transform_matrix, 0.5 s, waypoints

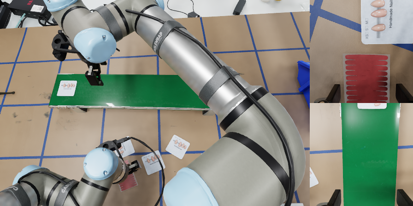R 560 189 211, -1 1 -100, 100 -6 -1, 82. L 235 134 13, 1 0 -100, 37 -93 1, 79. Camera 173 -22 811, 41 4 -91, -2 -100 -5
right matrix: 0.057 0.998 -0.008 0.560 0.998 -0.057 0.008 0.189 0.007 -0.009 -1.000 0.211; gripper: 0.082
left matrix: 0.929 0.370 0.008 0.235 0.370 -0.929 -0.004 0.134 0.006 0.007 -1.000 0.013; gripper: 0.079

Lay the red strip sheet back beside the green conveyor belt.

right matrix: 0.055 0.998 -0.008 0.560 0.998 -0.055 0.007 0.189 0.007 -0.008 -1.000 0.211; gripper: 0.083
left matrix: 0.929 0.370 0.004 0.234 0.370 -0.929 -0.002 0.135 0.003 0.003 -1.000 0.009
